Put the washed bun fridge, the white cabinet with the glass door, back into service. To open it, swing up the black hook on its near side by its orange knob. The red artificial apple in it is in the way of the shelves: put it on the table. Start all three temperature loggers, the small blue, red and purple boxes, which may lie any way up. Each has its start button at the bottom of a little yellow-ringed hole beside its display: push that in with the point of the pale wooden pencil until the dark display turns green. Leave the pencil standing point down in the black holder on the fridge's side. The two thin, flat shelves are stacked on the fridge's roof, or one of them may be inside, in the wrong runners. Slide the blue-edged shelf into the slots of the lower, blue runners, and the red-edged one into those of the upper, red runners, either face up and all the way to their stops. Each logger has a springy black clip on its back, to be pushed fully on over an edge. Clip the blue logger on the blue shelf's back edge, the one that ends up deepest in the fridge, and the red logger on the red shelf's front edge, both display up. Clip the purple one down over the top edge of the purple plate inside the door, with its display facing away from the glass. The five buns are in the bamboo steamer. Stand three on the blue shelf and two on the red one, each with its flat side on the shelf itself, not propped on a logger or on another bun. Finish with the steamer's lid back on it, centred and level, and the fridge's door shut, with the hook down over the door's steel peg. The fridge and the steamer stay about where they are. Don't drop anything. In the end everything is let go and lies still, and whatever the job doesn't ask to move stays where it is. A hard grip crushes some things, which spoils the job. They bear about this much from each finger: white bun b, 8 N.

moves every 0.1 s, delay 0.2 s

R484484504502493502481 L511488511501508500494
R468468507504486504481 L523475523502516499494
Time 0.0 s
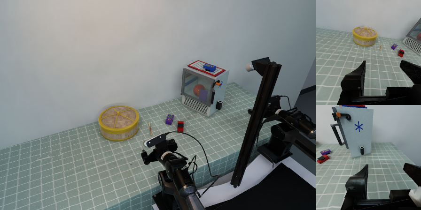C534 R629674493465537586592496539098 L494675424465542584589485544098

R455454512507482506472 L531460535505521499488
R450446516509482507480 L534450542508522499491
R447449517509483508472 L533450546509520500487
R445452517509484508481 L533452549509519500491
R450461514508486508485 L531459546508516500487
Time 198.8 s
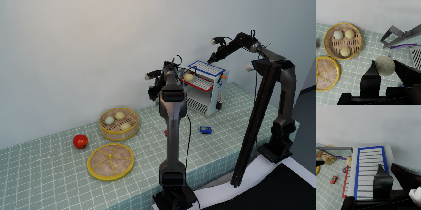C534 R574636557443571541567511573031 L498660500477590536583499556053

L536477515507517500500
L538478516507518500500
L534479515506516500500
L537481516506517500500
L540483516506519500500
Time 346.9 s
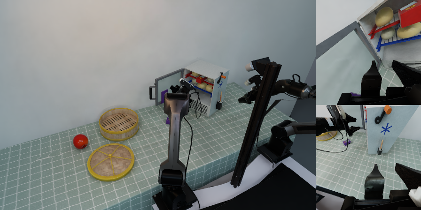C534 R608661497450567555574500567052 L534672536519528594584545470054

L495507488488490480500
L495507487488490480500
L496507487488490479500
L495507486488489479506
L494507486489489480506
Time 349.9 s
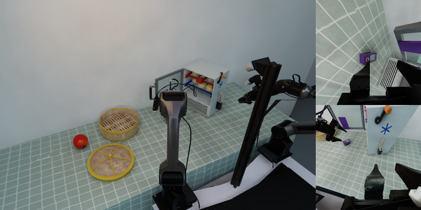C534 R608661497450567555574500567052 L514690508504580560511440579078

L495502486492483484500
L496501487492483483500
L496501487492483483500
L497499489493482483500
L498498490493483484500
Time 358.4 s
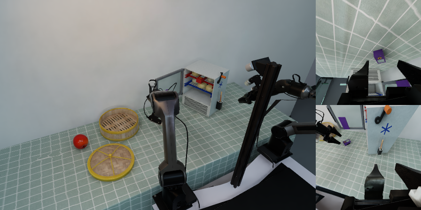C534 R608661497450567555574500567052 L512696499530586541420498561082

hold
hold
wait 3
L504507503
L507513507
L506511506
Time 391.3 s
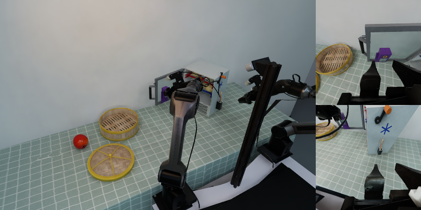C534 R608661497450567555574500567052 L510662512447558562578505562053

L472515471488501498500
L482510480492502498500
L484509480493502497493
L482510477492502496493
L479513472491502496500
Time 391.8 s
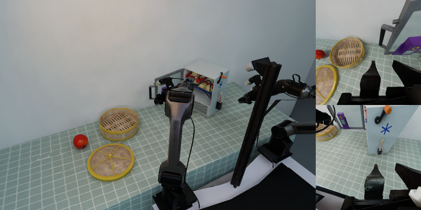C534 R608661497450567555574500567052 L498668501447569550577514562051

L483509479493502497500
L484509479494502496500
L483510476494502495500
L480512471493502494500
L485509479495501496500
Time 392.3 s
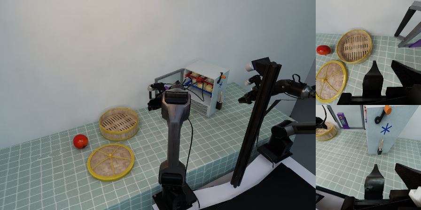C534 R608661497450567555574500567052 L489673491451577541578518560047

L485508478496500496500
L484509475496500495500
L482511470496500493500
L486508478497500495500
L486507478498500495493
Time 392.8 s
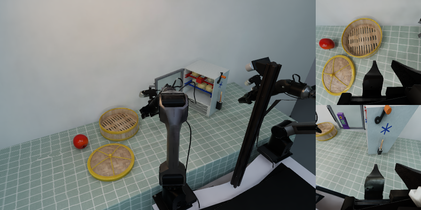C534 R608661497450567555574500567052 L480678479456584531578519559047

L484508475499500494493
L481510470498499493500
L486507478499499495500
L487506478500499495500
L484506475502498495500
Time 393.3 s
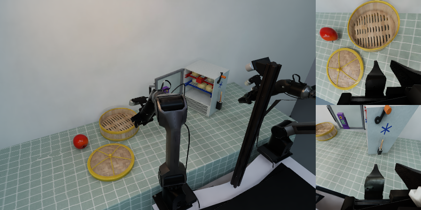C534 R608661497450567555574500567052 L472683466462589524578517561041

L480507470502497494500
L485505477502497495500
L485504478503497496500
L482503476504495496500
L477504471505494496500
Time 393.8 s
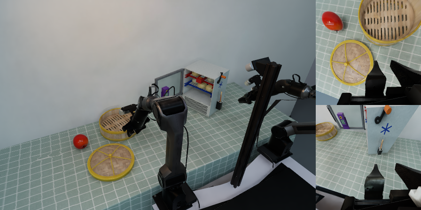C534 R608661497450567555574500567052 L465686455467592521576512564041

L483502479504495497500
L483501479505495499500
L480500476506494500500
L476500472506492500500
L481500479505494500500
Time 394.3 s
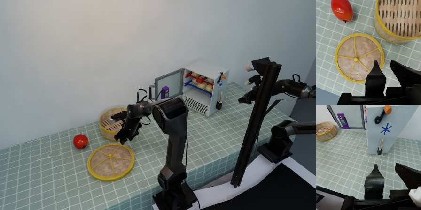C534 R608661497450567555574500567052 L457688443470593521570506571041

L484499483505494501500
L485498485505495502500
L486497486505495502500
L488497488505496502500
L490497491504496502500
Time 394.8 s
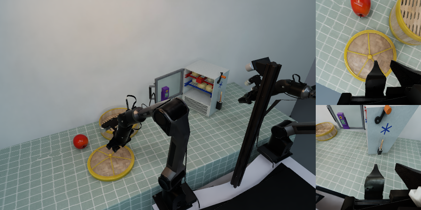C534 R608661497450567555574500567052 L450689434469593522563502578041

L492497493503497503500
L493497495503497503500
L493497495503498503500
L493497495503498502500
L493496495503498502500
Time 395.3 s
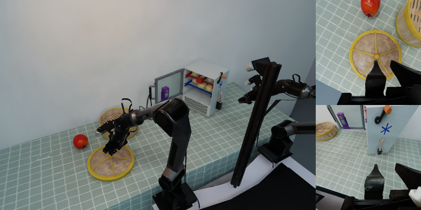C534 R608661497450567555574500567052 L447689430468592522559501581041

L495497497503498502500
L496497499502498502500
L498497501502499502500
L498497502502499502500
L498497502502500503500
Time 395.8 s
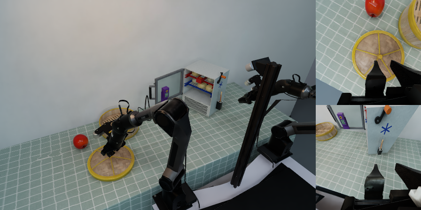C534 R608661497450567555574500567052 L445689428468592523558500582041

L498497501502500502500
L498497501
L499498501
hold
hold
hold
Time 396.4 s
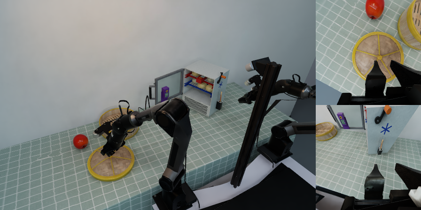C534 R608661497450567555574500567052 L445688429466591524558500582041

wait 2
L497507503
L495512505
L495513505
L496514504
L497514504
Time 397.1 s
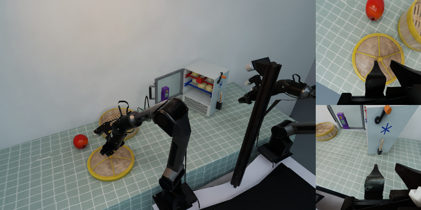C534 R608661497450567555574500567052 L443690430465590525557500582041

L497514504
L498511503
L499511503
L499511503
L499512503
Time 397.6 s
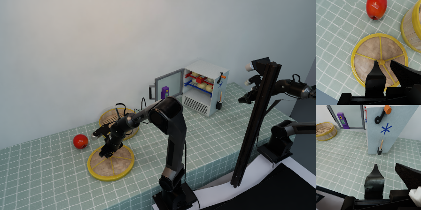C534 R608661497450567555574500567052 L442693430465590525557500582041

L500510503
L500508502
L501507502
L501506502
L501505502
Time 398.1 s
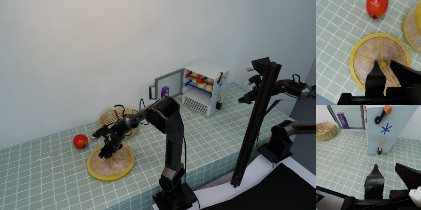C534 R608661497450567555574500567052 L441695431465590525557500582041

L502505501
L502504501
L502504501499501500492
L502504501499501500492
L501503501499500500485
L500502500500500500485
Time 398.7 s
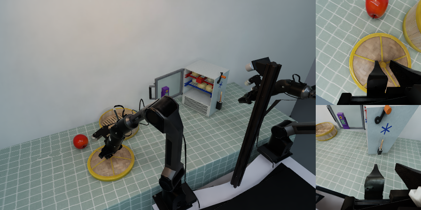C534 R608661497450567555574500567052 L441696431465590525557500582033

L500500499500500500485
L500500499500500500487
L500500500500500500490
L500500500500500500491
L500500499500500500495
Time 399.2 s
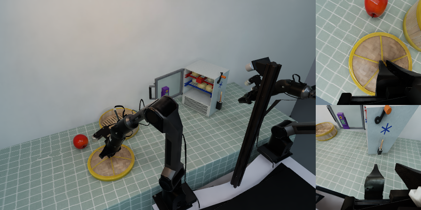C534 R608661497450567555574500567052 L441697431465591524558500582013

L500500499500500500495
L500500500500500500495
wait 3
L500484499
L499468498
L500454500
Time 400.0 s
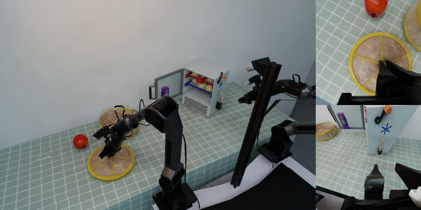C534 R608661497450567555574500567052 L441696431466591524558500582013

L498445503
L498449519501503501490
L500455534500506501490
L501470543500508501490
L501483545500508501490
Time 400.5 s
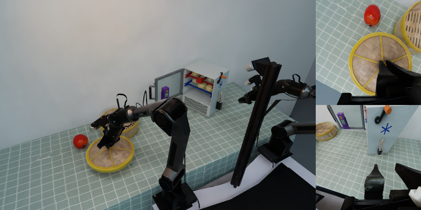C534 R608661497450567555574500567052 L441679436467591526560499580013

L501493544500507500490
L500495530500505500490
L500494531500505501490
L499493535500506501490
L499493543500507501490
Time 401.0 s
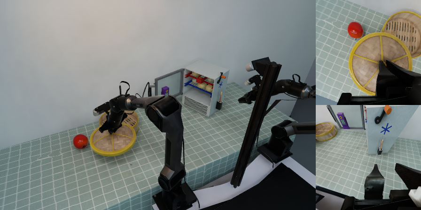C534 R608661497450567555574500567052 L442677452470591529568499573013

L499493531500505501490
L500493531500505501490
L500493534500506501490
L500492542501507501490
L500492531501505501490
